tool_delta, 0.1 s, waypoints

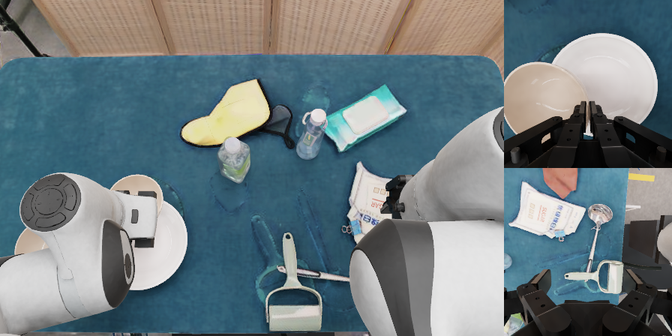R 210 568 103, 1 100 -4, 2 -4 -100, 85. L -243 743 160, -3 99 12, 1 12 -99, 5. Camera 874, 0 93 36, 100 0 0

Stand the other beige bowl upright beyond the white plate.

L503448510501504497495
